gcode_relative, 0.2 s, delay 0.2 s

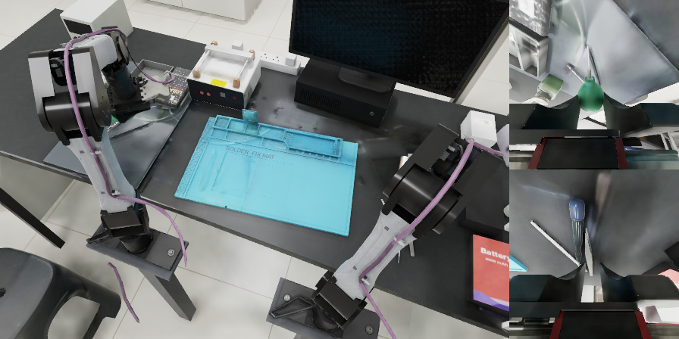R 271 -380 13, -3 1 -100, 22 -98 -1, 30. L 295 441 94, 16 9 -98, -81 -56 -18, 43. Camera -199 -146 783, 53 21 -82, 36 -93 0

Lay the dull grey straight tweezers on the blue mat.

T1 G91 G1 X0.3 Y-0.5 Z0.4 A0.1 B0.1 C0.3 S0.0
T2 G91 G1 X-3.3 Y-49.9 Z1.1 A-0.9 B1.5 C5.1 S0.0
